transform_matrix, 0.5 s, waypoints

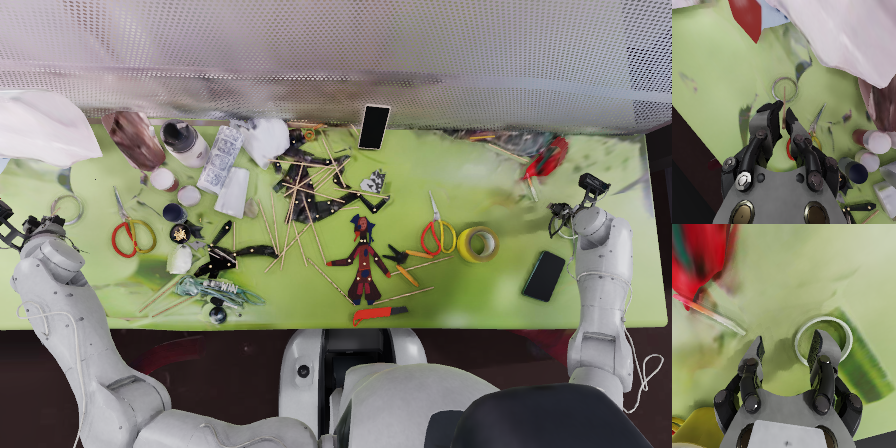R 474 -570 27, 34 -20 -92, -51 -86 0, 64. L 422 821 191, 48 54 -69, 75 -66 0, 3. Camera 294 195 1110, 13 -7 -99, -1 -100 7
right matrix: 0.792 -0.505 0.342 0.474 -0.462 -0.863 -0.205 -0.570 0.399 0.004 -0.917 0.027; gripper: 0.064
left matrix: 0.460 0.749 0.477 0.422 0.519 -0.663 0.540 0.821 0.720 -0.001 -0.694 0.191; gripper: 0.003

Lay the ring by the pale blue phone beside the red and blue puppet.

right matrix: 0.737 -0.594 0.323 0.428 -0.544 -0.805 -0.239 -0.611 0.402 0.001 -0.916 0.040; gripper: 0.109
left matrix: 0.460 0.749 0.477 0.422 0.519 -0.663 0.540 0.821 0.720 -0.001 -0.694 0.190; gripper: 0.000
